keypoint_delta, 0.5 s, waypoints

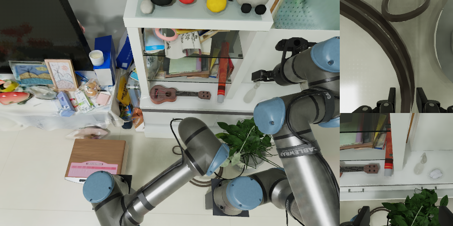R 360 578 442, 3 88 47, 100 0 -6, 87. L 353 1344 313, 20 98 -1, 98 -20 -4, 30. Camera 1426, 0 88 47, 100 0 0

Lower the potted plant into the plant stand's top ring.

R500500500496500500504500500 L505439506506498499497500499
